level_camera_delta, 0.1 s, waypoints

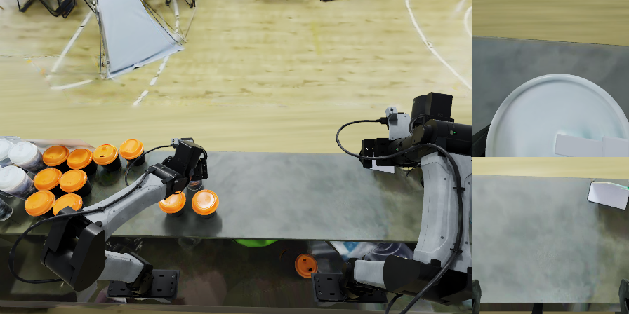R 371 586 397, 1 89 46, 100 -1 -1, 98. L -172 758 483, -5 73 68, 100 0 7, 86. Camera 890, -1 83 56, 100 2 0

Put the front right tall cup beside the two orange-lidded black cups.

R500500500500500500500 L500500500499501501499
